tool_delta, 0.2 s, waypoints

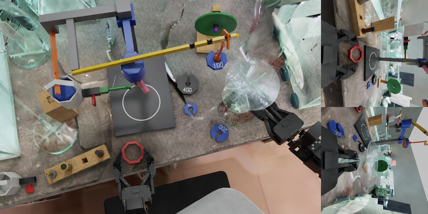R 265 893 244, -62 18 76, 78 0 63, 5. L -85 967 84, -13 30 95, 99 1 14, 65. Camera 977, 0 97 23, 100 0 0

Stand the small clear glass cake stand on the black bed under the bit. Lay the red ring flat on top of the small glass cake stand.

R520500496501501501495 L529500491500500500459
